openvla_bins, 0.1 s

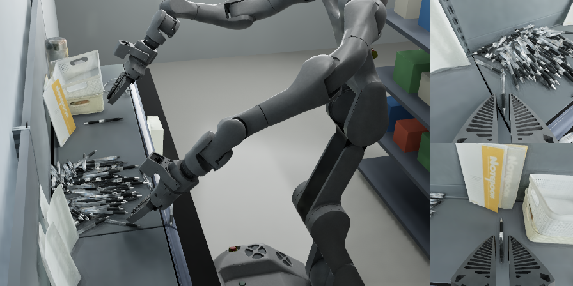R -373 -162 2209, -59 77 25, -27 -48 83, 27. L -223 200 1691, -65 55 53, 27 -48 83, 25. Base. Camera 1069, 0 -86 -50

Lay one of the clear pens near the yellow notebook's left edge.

128 128 128 128 128 128 60 127 131 131 128 128 128 52 128 128 128
